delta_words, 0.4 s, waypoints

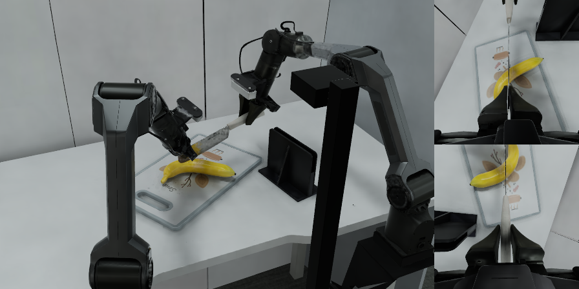R 76 682 1252, -33 94 -5, -64 -18 74, 18. L -79 710 1125, 29 83 48, 65 20 -74, 2. Camera 800, 0 52 85, 100 0 0

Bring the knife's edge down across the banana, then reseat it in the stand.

R left 5 down 16 tipnear 1 tipright 1 close 18 L left 4 down 20 near 3 tipnear 1 tipright 1 close 2
